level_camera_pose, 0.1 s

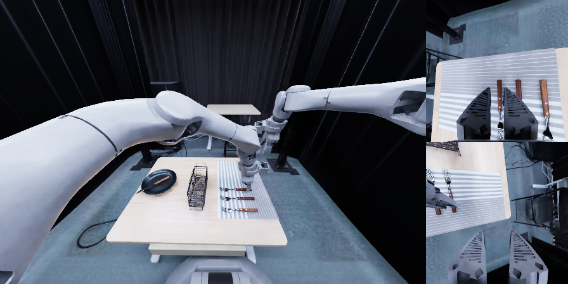R 311 408 627, 2 93 36, 15 -36 92, 73. L 203 576 488, 18 95 25, -3 26 -96, 38. Base. Camera 626, 0 50 87, 100 0 0
R578602407502593536515464592073 L551644372518595525497526404038 B500500500

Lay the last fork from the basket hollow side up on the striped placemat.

R578602407502593536515464592074 L551641372519595525497526404041
